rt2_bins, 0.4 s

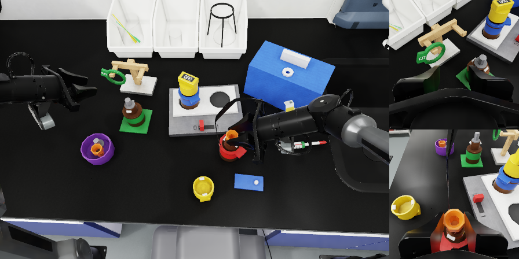R 298 -55 110, 9 79 -61, 99 -11 0, 30. L 408 326 167, 54 -58 -61, -74 -68 0, 41. Camera -9 4 697, 48 6 -87, 4 -100 -4

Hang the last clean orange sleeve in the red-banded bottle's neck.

0 130 127 121 129 128 128 255 128 128 128 128 128 128 130
